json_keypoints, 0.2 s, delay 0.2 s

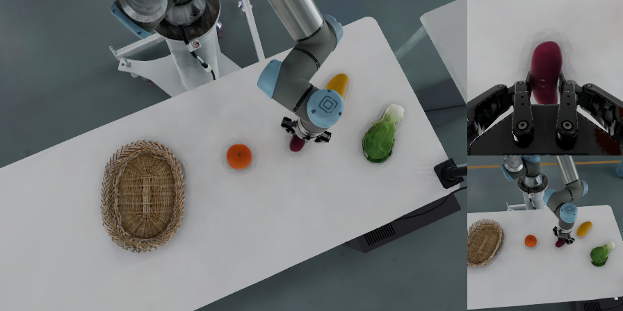R 409 386 31, 0 0 -100, -29 -96 0, 39. Camera 633 205 1073, -15 -1 -99, -6 100 0
{"arm": {"points": [409.2, 386.0, 151.3, 417.6, 414.6, 31.4, 400.5, 358.3, 31.2]}}

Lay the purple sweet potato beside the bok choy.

{"arm": {"points": [432.1, 455.1, 205.9, 434.9, 465.2, 85.9, 429.0, 446.0, 85.8]}}
